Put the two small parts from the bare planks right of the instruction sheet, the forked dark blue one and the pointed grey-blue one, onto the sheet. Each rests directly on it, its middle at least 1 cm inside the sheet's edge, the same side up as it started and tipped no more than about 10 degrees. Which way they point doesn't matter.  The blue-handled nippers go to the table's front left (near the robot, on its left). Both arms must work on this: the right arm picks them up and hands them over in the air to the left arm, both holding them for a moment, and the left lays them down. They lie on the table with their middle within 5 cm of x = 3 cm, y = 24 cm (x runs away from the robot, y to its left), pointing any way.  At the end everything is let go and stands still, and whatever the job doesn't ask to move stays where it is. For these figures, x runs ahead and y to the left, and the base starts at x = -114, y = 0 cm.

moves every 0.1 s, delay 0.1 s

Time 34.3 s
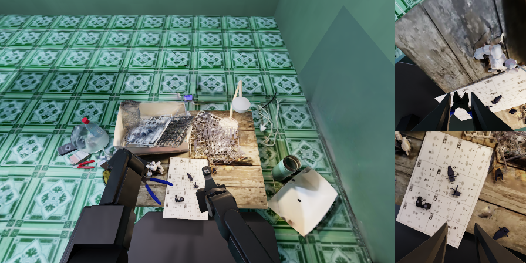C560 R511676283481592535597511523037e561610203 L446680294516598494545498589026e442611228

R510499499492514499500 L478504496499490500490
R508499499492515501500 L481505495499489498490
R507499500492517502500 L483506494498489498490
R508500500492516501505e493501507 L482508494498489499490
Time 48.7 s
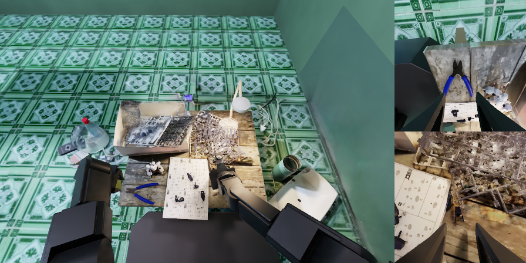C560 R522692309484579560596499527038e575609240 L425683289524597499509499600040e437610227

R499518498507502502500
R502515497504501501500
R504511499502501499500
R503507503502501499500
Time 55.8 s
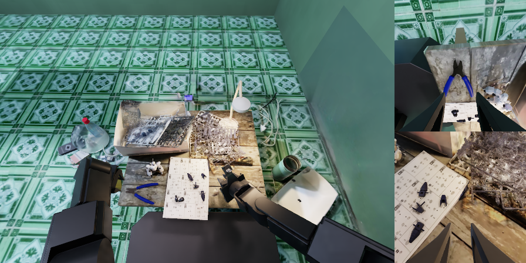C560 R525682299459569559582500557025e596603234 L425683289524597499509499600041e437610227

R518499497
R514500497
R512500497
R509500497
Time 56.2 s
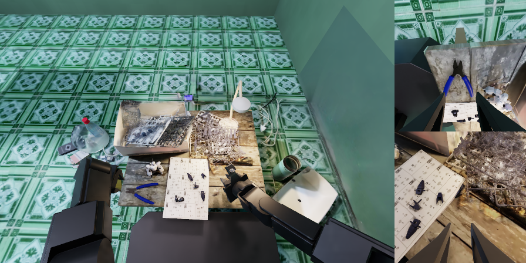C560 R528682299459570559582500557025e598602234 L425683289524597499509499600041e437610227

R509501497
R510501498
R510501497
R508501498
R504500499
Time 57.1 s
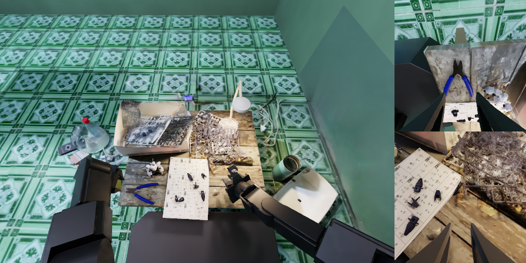C560 R530682298460570559582500557025e599602233 L425683289524597499509499600041e437610227

hold
hold
hold
hold
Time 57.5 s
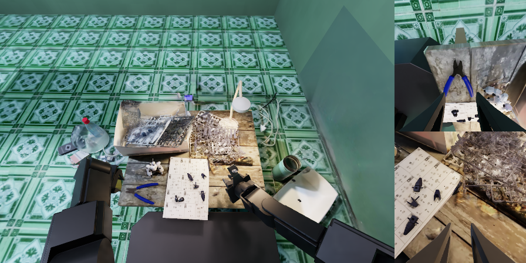C560 R530682298460570559582500557025e599602233 L425683289524597499509499600041e437610227

hold
hold
hold
hold
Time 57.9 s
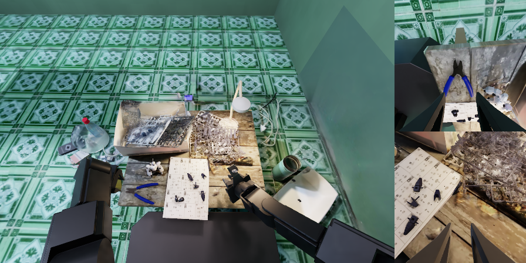C560 R530682298460570559582500557025e599602233 L425683289524597499509499600041e437610227

hold
hold
hold
hold
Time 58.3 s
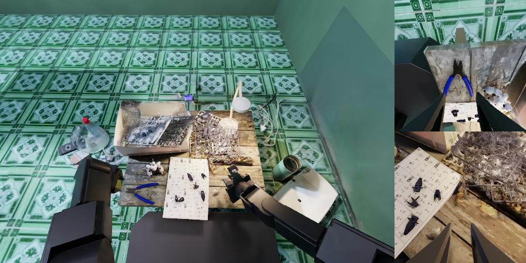C560 R530682298460570559582500557025e599602233 L425683289524597499509499600041e437610227

done
